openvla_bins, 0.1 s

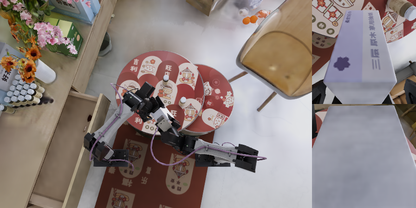R 46 81 1094, -36 -64 68, 72 -65 -23, 54. L 6 44 1052, 53 31 79, 73 -65 -23, 88. Camera 1262, 0 -25 -97

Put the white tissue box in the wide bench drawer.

128 128 128 128 128 128 42 128 128 130 128 128 128 253
